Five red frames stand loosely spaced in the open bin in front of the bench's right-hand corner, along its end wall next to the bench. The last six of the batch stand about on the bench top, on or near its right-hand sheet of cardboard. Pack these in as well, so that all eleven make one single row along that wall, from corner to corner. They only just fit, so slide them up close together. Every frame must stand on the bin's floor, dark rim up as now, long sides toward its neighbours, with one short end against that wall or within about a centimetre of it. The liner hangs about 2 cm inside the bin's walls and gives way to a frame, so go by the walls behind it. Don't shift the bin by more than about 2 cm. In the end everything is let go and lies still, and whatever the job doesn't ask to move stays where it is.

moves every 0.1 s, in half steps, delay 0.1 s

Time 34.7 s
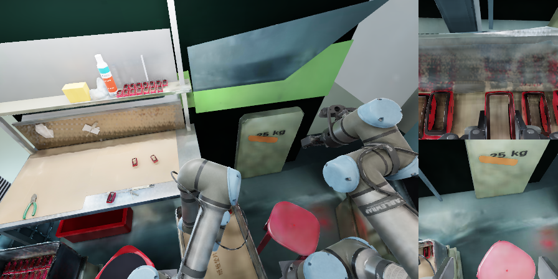C545 R602645383498588548600499505087 L500797384487587548597500525030

L509548504
L521534507
L534516509
L540510509
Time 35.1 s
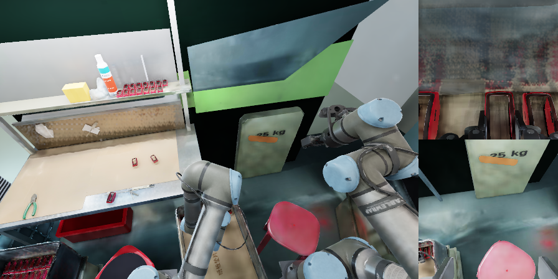C545 R602645383498588548600499505087 L502805386487587548597500525030

L538504510
L534500509
L519500507502502499514
L509500504502502499505
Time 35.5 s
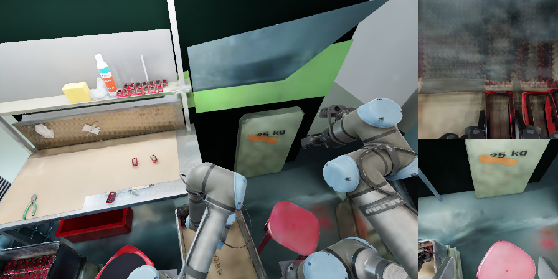C545 R602645383498588548600499505087 L508806387487587548597500525030

L501500502500500500505
hold
hold
hold
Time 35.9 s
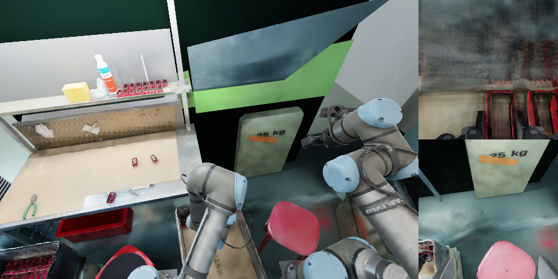C545 R602645383498588548600499505087 L509806387487587548597500525034

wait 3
L501488498
L501476496
L497442490
L496416487
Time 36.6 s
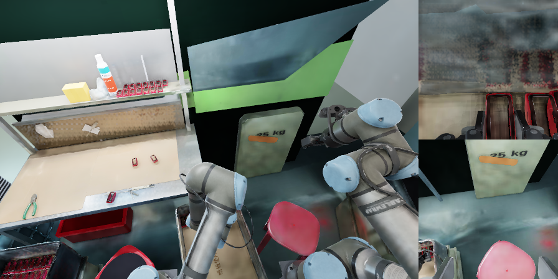C545 R602645383498588548600499505087 L509803387487587548597500525034

L477386479500498500500
L461376474500494500500
L444370470500492500500
L444370470500492500500
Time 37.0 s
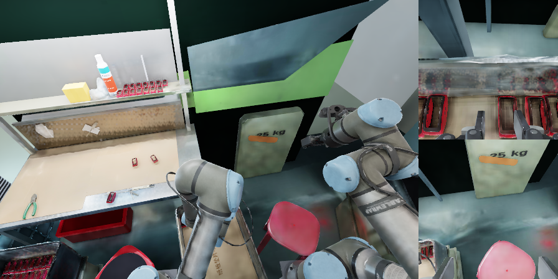C545 R602645383498588548600499505087 L504783383486587548596500527034

L442370471500494500507
L444370470500494500507
L442370473500494500509
L440370473500492500500
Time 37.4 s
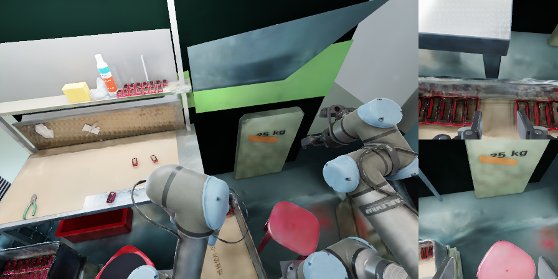C545 R602645383498588548600499505087 L493759378484587547595500531041

L429378491500492500500
L417384507500490500500
L401410539500490500500
L396430557500488500500
